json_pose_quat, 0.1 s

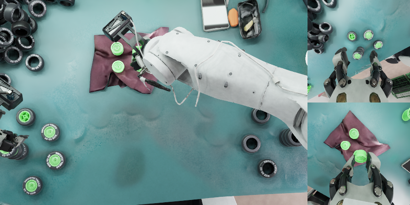R 499 28 84, 34 28 -90, 65 -76 1, 33. L 320 354 141, 20 -16 -97, -64 -77 -1, 66. Camera 225 17 960, 16 -1 -99, -9 -100 0
{"right": {"position": [0.499, 0.028, 0.084], "rotation": [0.075, -0.913, -0.340, -0.212], "gripper": 0.033}, "left": {"position": [0.320, 0.354, 0.141], "rotation": [0.041, 0.932, -0.339, 0.122], "gripper": 0.066}}

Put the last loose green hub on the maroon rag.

{"right": {"position": [0.527, 0.029, 0.052], "rotation": [0.077, -0.921, -0.294, -0.245], "gripper": 0.019}, "left": {"rotation": [0.041, 0.932, -0.338, 0.122]}}
